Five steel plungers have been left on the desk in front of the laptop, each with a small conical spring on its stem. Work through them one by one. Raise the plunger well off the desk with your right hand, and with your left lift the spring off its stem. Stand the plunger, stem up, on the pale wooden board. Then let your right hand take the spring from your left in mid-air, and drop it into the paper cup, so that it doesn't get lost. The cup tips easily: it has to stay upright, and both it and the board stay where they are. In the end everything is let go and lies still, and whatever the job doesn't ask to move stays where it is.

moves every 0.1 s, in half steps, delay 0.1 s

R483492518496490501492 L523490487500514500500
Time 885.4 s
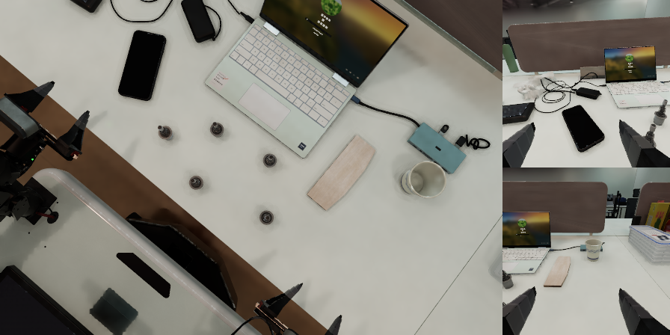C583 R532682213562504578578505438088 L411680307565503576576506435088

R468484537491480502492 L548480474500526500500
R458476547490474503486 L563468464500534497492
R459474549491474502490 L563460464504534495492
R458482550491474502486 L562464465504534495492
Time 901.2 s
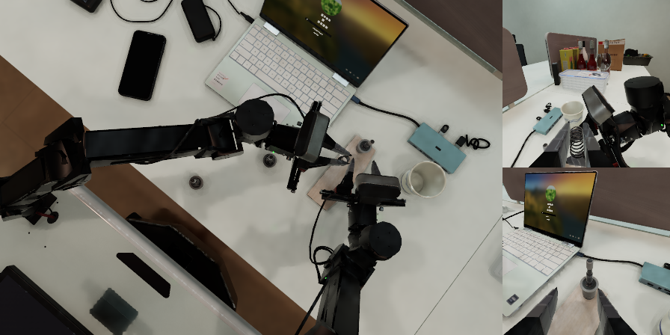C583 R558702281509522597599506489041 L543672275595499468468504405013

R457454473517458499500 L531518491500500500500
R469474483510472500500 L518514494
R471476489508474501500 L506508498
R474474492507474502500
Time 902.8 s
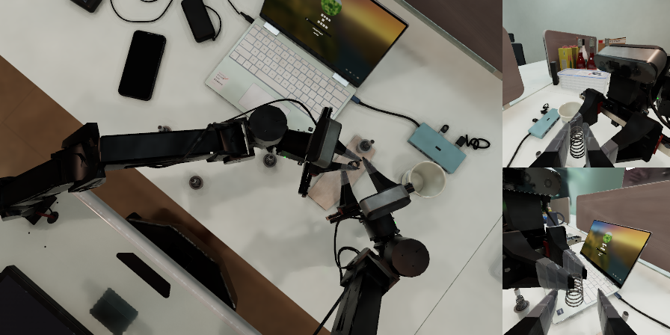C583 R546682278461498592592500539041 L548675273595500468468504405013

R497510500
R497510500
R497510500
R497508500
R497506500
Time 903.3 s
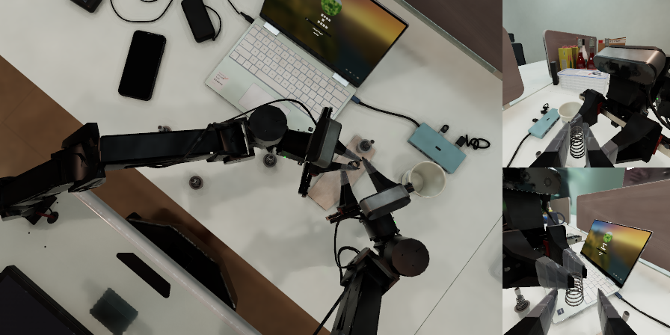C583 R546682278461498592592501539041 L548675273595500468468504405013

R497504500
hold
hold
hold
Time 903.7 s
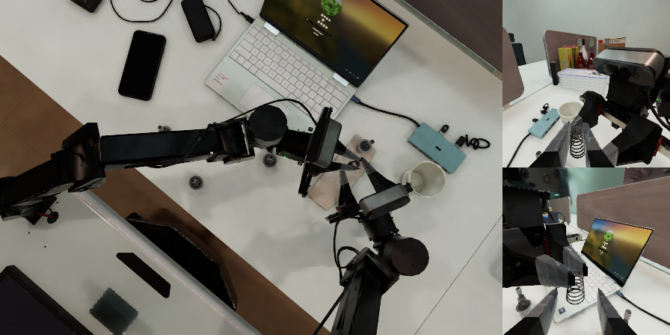C583 R546683278461499592592502540041 L548675273595500468468504405013

hold
R500500500500500500469
R500500500500500500469
R500500500500500500480
R503500500500502500493
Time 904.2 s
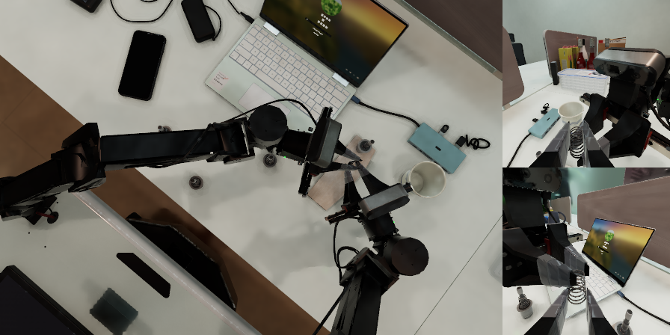C583 R545683278460499592592502540018 L548675273595500468468504405013

R503500500500502500493
R503500500500502500493
L500500500500500500522
L500500500500500500522
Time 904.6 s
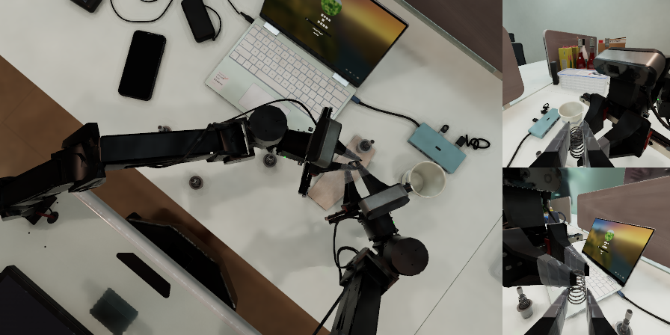C583 R545683278460499592592502540018 L548675273595500468468504405013

R514514492 L478496507500500500514
R528528484 L456492511
R551530484494506499490 L438482515500504497500
R567520489489512496490 L429470516501506494500
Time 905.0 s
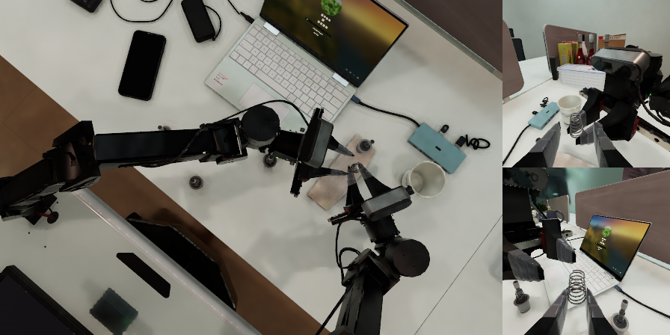C583 R548686277461499592592503539018 L545678273595502468468502405034

R575514496485516494490 L424478513501510494500
R577518499484518495490 L424488506502512496500
R574518498484518495490 L424492503500512497500
R576520497484518495490 L426492502500512497500
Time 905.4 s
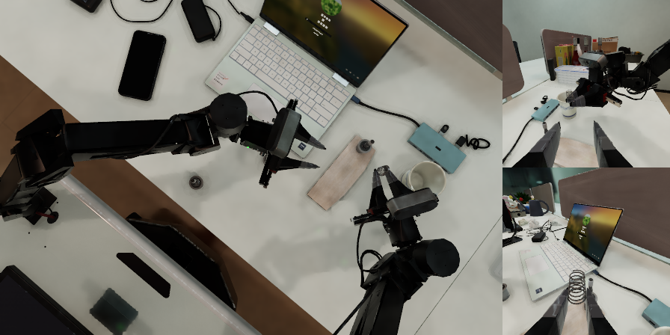C583 R563689276472509596596504527018 L529675276593501463463503407034

R576522497482518496490 L424494500502514496500
R576520497483518498490 L424498500500514497500
R570518497485518497490 L422500500500514497500
R568518496485516497490 L422500500502512499500
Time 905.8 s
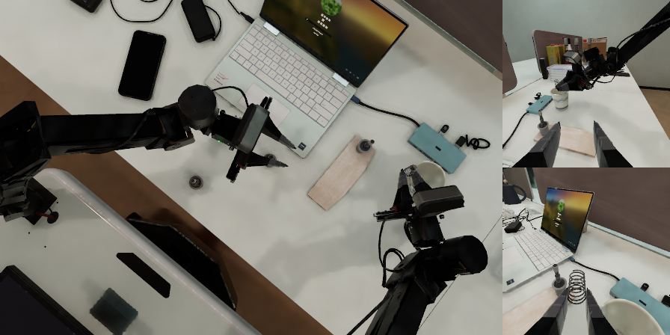C583 R578693275485520597599505515018 L515676277590500456456503410034

R563514497488514497490 L424498500502512499500
R549512498490510497490 L424500500500512497500
R536508498494506499490 L422504500500514497500
R527504499 L425504497502514499500
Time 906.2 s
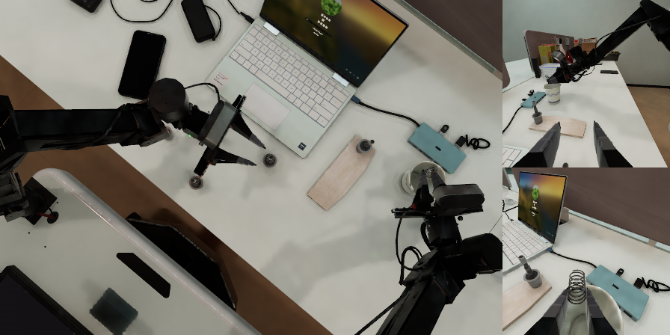C583 R589696275494528596600504505018 L501677277587500450450502414034

R516500498499500498514 L425502497502514499500
R506500498499498498511 L422504497502514499500
R500496500502498499508 L423506498502512499500
R500494503502498499519 L423506498502512499500
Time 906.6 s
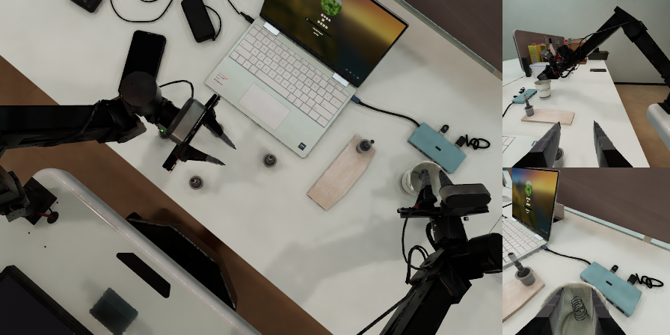C583 R592697274495529596600504504028 L487678278582500443443502418034

R498494501502498499519 L420506498502514499500
R498494501502498499511 L423506498502514499500
R473496498 L422506497502514499500
R445498494 L421508495500514500500
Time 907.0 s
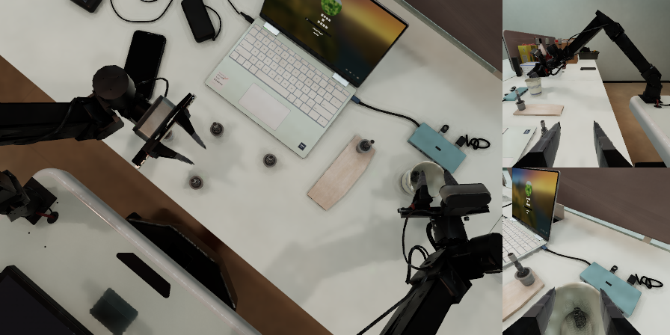C583 R592697274495529595600504504046 L473679278578500438438502422034

R435492494 L422508497500514500500
R430484498502502496500 L442506497500510500500
R431488495 L460506498502508499500
R435490494 L472506496
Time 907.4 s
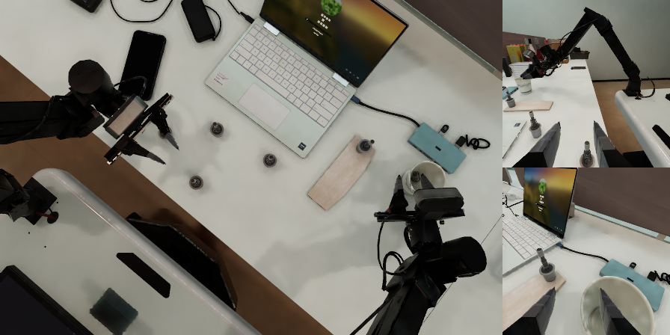C583 R579698272494530595600504505046 L461680278574500432432503426034

R432492494 L482506496
R430490493 L490504497
R432490494502504499500 L496504498
R432490494 L496504498
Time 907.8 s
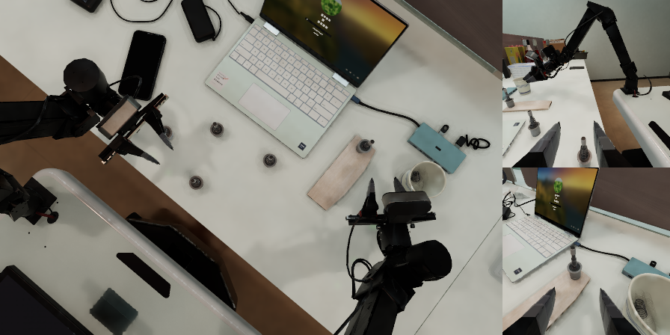C583 R565698271495530595600504504046 L458680278573500432432504427034

R430492493 L496502498
R432494494 L496502498
R435494494 L496502498
R435494494502504499500
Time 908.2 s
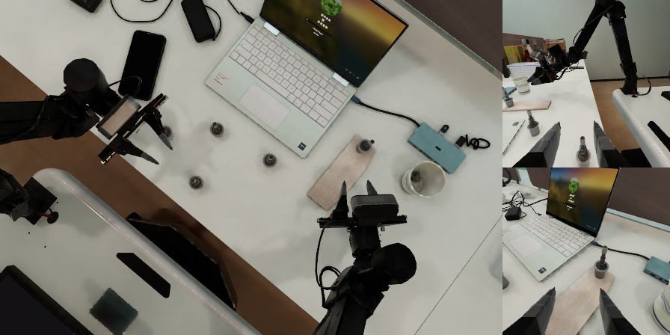C583 R551698269496531595600504503046 L458680278573500431431504427034

R432494494
R432494494502506499500
R431494492
R430494493
